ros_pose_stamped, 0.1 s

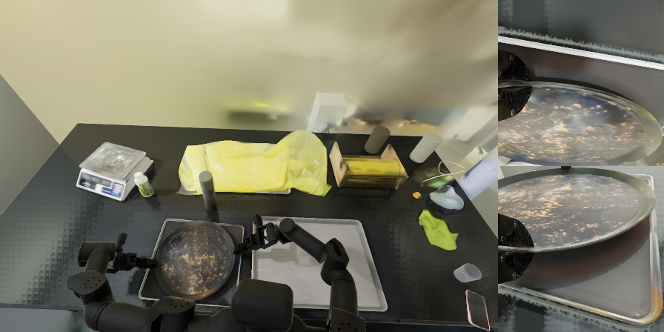R 392 127 37, -17 72 -67, 16 -65 -74, 5. L 286 518 37, 19 -71 -67, 17 -65 74, 4. Camera -42 39 1235, 65 4 -76, 9 -100 2
right_pose: {position: {x: 0.3924, y: 0.1268, z: 0.0369}, orientation: {x: -0.907, y: -0.111, z: 0.046, w: 0.403}}
right_gripper: {position: 0.0045}
left_pose: {position: {x: 0.2855, y: 0.5183, z: 0.0368}, orientation: {x: 0.906, y: 0.120, z: 0.053, w: 0.401}}
left_gripper: {position: 0.0044}

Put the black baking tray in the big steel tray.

right_pose: {position: {x: 0.3902, y: 0.1296, z: 0.0349}, orientation: {x: -0.906, y: -0.113, z: 0.047, w: 0.405}}
right_gripper: {position: 0.0000}
left_pose: {position: {x: 0.2865, y: 0.5174, z: 0.0349}, orientation: {x: 0.905, y: 0.120, z: 0.054, w: 0.404}}
left_gripper: {position: 0.0000}
